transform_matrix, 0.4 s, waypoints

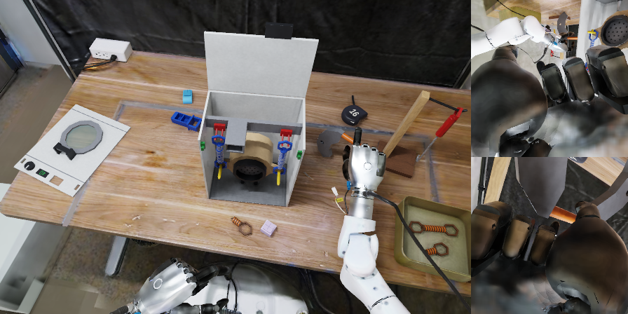R 614 -260 137, 92 9 -39, -40 29 -87, 38, tips 2 -133 245, 3 -180 244, 13 -140 144, 30 -147 140, 45 -146 123. L 178 29 172, 25 -85 -46, 87 -2 50, 36, tips -42 136 239, -41 180 239, -17 145 148, 0 152 138, 18 158 127. Camera 38 -11 887, 54 7 -84, 14 -99 0
right matrix: -0.038 -0.400 0.916 0.614 -0.952 0.292 0.087 -0.260 -0.302 -0.869 -0.392 0.137; gripper: 0.038; thumb: 0.002 -0.133 0.245; index: 0.003 -0.180 0.244; middle: 0.013 -0.140 0.144; ring: 0.030 -0.147 0.140; little: 0.045 -0.146 0.123
left matrix: 0.432 0.866 0.250 0.178 0.526 -0.017 -0.850 0.029 -0.732 0.499 -0.463 0.172; gripper: 0.036; thumb: -0.042 0.136 0.239; index: -0.041 0.180 0.239; middle: -0.017 0.145 0.148; ring: 0.000 0.152 0.138; little: 0.018 0.158 0.127

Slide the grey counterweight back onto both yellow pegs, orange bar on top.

right matrix: -0.049 -0.396 0.917 0.617 -0.954 0.292 0.075 -0.260 -0.297 -0.871 -0.392 0.136; gripper: 0.036; thumb: 0.002 -0.134 0.244
left matrix: 0.430 0.869 0.244 0.178 0.517 -0.016 -0.856 0.029 -0.740 0.494 -0.457 0.172; gripper: 0.038; index: -0.041 0.179 0.239
